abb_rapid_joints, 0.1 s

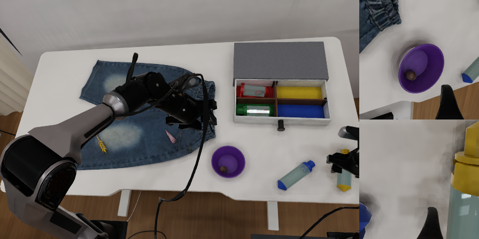R joints -14 106 -29 4 14 -4, 212 -357 29, 1 0 -100, -22 -98 0, 56. L joints -29 101 -67 -34 48 -14, 293 40 197, 0 -51 -86, 9 -86 51, 41. Camera 1 1 856, 41 15 -90, 5 -99 -14
T_ROB_R: MoveAbsJ [-14.0,106.4,-28.6,3.8,14.4,-4.3], vmax, fine, tool0;
T_ROB_R: g_MoveTo 55.9;
T_ROB_L: MoveAbsJ [-29.5,101.1,-67.2,-33.8,48.0,-13.9], vmax, fine, tool0;
T_ROB_L: g_MoveTo 41.2;

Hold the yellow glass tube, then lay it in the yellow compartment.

T_ROB_R: MoveAbsJ [-13.9,108.2,-28.6,4.5,13.4,-4.6], vmax, fine, tool0;
T_ROB_R: g_MoveTo 56.0;
T_ROB_L: g_MoveTo 42.1;
